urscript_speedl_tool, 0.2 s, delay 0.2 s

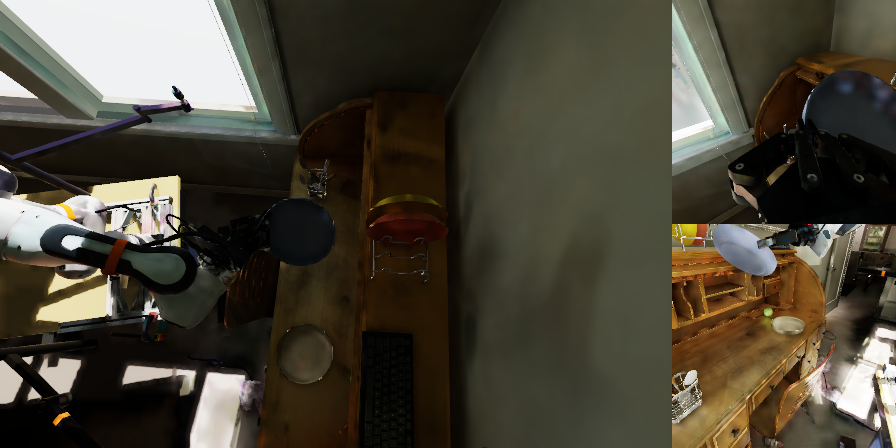R -197 809 260, 48 25 84, 85 11 -52, 4. Camera 1270, 0 96 28, 100 0 0

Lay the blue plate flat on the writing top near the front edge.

speedl(in_tool([-0.122, -0.023, 0.065, 0.00, -0.26, -0.18]), a=5)
rq_move(255)
